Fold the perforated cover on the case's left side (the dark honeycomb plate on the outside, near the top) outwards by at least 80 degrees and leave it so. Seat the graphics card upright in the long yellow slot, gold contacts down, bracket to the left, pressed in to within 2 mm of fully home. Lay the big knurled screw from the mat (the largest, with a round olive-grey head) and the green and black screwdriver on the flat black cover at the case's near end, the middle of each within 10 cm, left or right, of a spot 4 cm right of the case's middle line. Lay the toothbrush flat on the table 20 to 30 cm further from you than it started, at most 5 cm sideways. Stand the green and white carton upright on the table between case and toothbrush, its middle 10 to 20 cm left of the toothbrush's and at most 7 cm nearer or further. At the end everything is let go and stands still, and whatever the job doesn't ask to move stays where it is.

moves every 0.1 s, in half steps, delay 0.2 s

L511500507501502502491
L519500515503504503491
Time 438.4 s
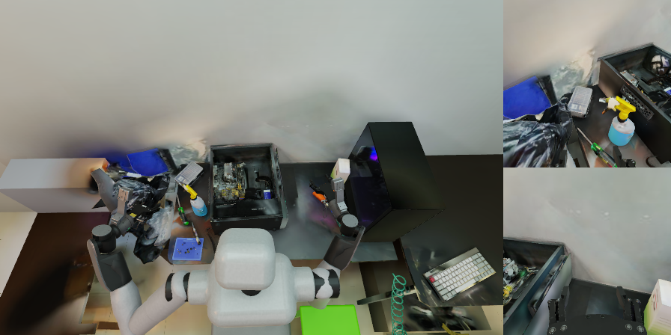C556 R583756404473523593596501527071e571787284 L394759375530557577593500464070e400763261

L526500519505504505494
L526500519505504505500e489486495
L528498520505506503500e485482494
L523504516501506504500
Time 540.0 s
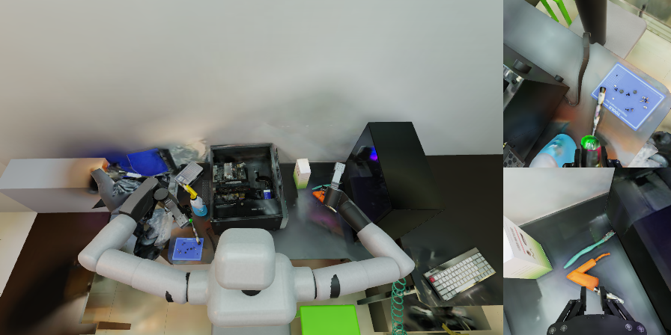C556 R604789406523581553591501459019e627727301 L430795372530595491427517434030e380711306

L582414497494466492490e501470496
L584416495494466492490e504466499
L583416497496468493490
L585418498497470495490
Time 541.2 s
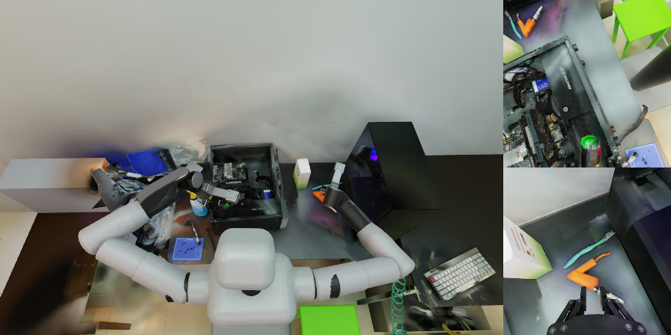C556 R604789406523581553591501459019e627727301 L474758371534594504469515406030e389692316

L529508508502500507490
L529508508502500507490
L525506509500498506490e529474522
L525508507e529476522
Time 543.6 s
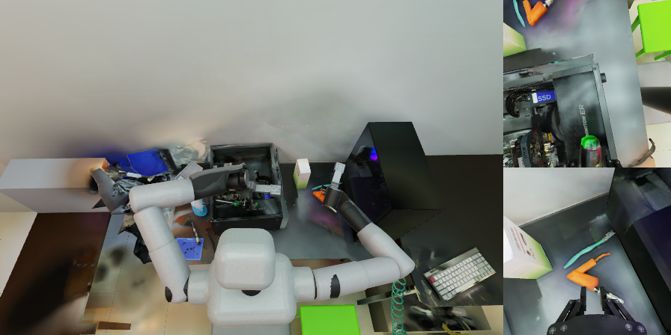C556 R604789406523581553591501459019e627727301 L506770376520598503491505401030e421684343

L530512506498492499490e537486508
L525512509499492502490
L523510508499492502490
L522514504498494501490
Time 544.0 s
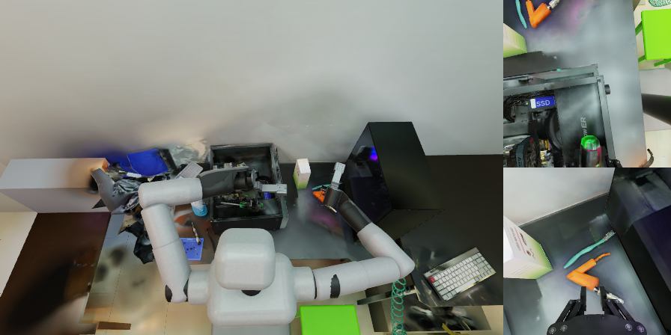C556 R604789406523581553591501459019e627727301 L511772376519598502497503400030e427684345

L520514503e532486502
L518516503498496499490e533478499
L510512509501496502490
L511512507501496502490
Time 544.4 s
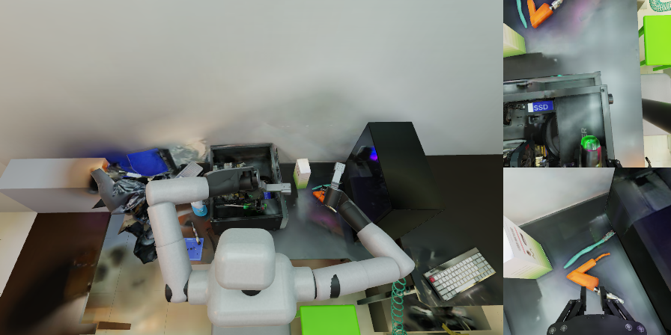C556 R604789406523581553591501459019e627727301 L515775376519598501500501400030e432684347

L511512505499496502490
L512512501e525488498
L512508503500496500490e526482497
L506508508
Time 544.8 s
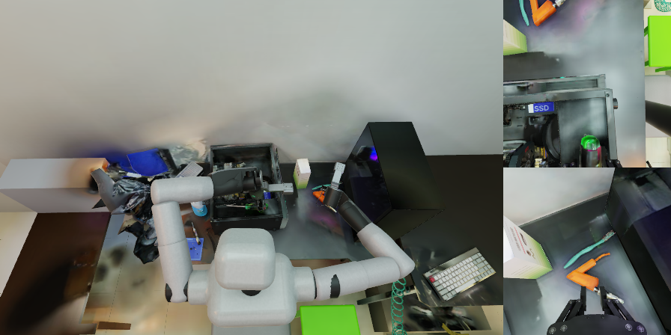C556 R604789406523581553591501459019e627727301 L518777376519598500503499400030e436683347

L504506507
L507506504500498500490
L508508502
L508508502498496499490e519490497
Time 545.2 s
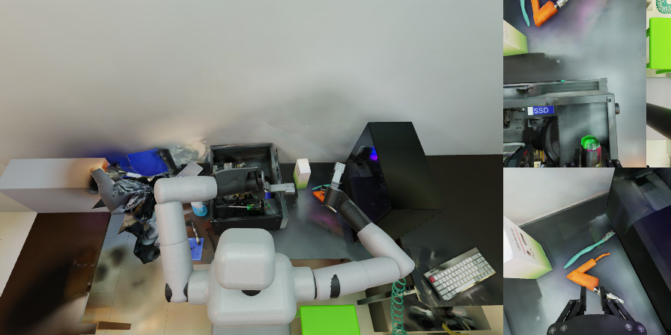C556 R604789406523581553591501459019e627727301 L519778377518598501504500400030e439682347

L506508502e519488497
L504506509
L505506505501498502490
L508506502
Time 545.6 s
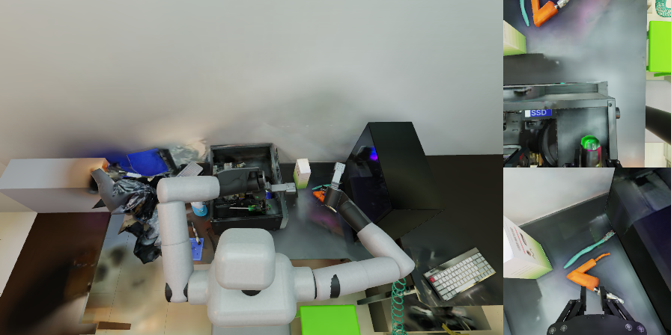C556 R604789406523581553591501459019e627727301 L520780377518598500506499400030e442681347

L504508501
L501510502
L499510502
L499506502
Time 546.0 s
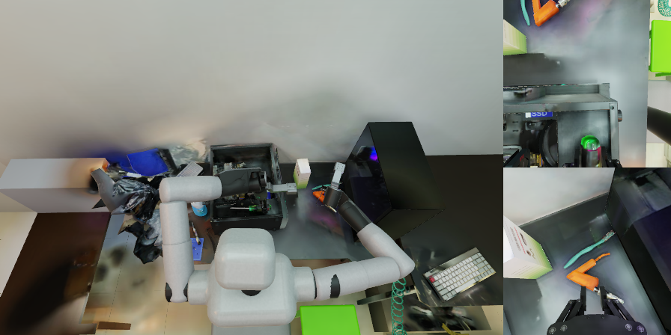C556 R604789406523581553591501459019e627727301 L521781377518598500506499400030e443681347

hold
hold
hold
L502502501500498500517
L502502501500498500517
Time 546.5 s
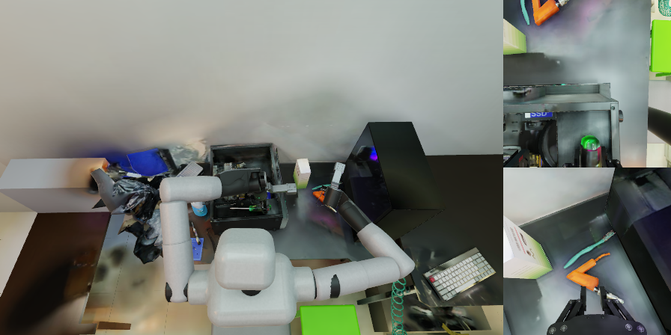C556 R604789406523581553591501459019e627727301 L521782377518598500507499400030e443682347

L500502500500500500513
hold
hold
hold
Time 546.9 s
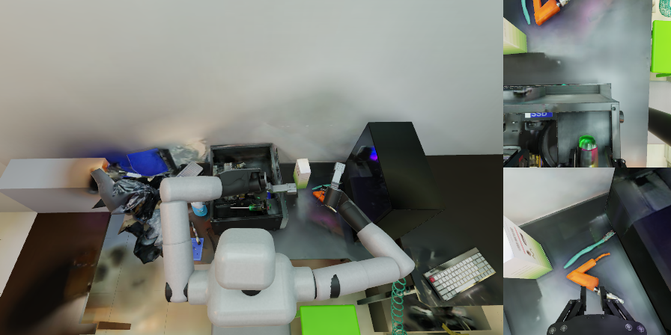C556 R604789406523581553591501459019e627727301 L521782377518598501507499400046e443681347

hold
L496466499
L494434498
L473418501
L453422498
L433428497e448442447
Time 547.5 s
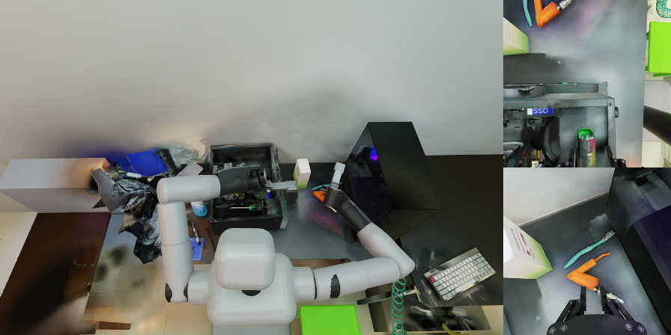C556 R604789406523581553591501459019e627727301 L519773377518598500507499400046e440677343

L425432494e446442440
L417436494
L419436493
L452460495
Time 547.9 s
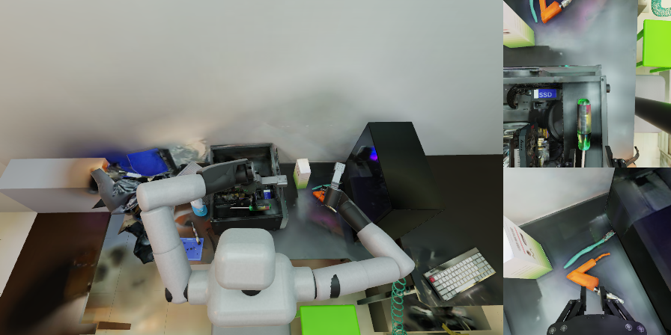C556 R604789406523581553591501459019e627727301 L505759375518598500507499400046e430668335

L483484502
hold
hold
hold
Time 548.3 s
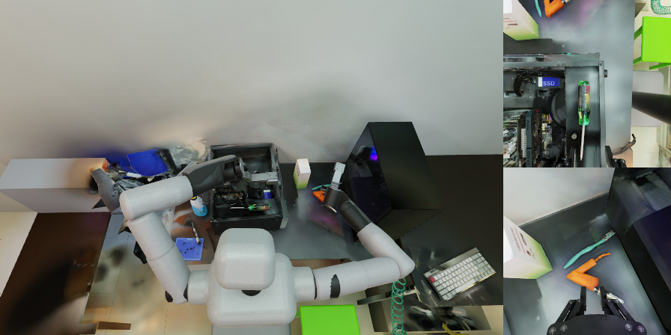C556 R604789406523581553591501459019e627727301 L499754375518598501507499400046e424665329

hold
hold
hold
hold
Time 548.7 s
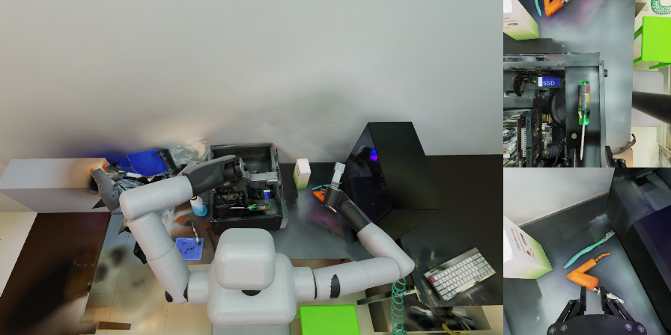C556 R604789406523581553591501459019e627727301 L499754375518598501507499400046e424665329

hold
hold
hold
hold
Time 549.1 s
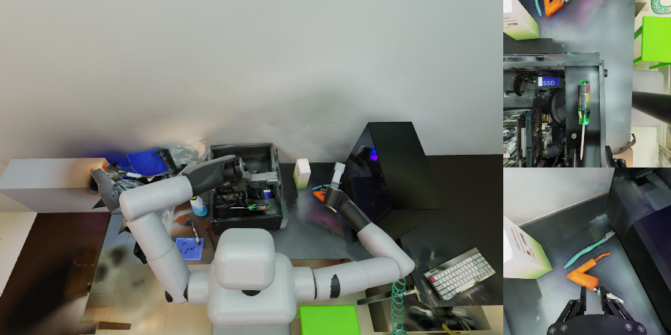C556 R604789406523581553591501459019e627727301 L499754375518598501507499400046e424665329

hold
hold
hold
hold
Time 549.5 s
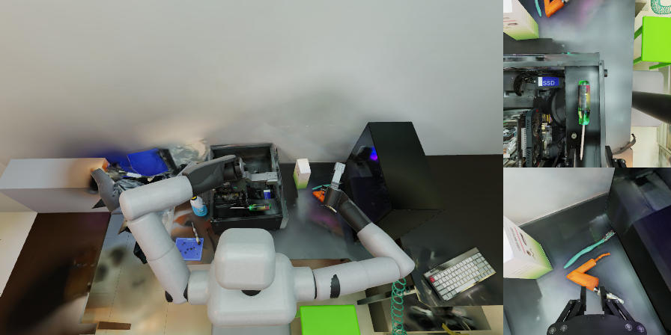C556 R604789406523581553591501459019e627727301 L499754375518598501507499400046e424665329

done
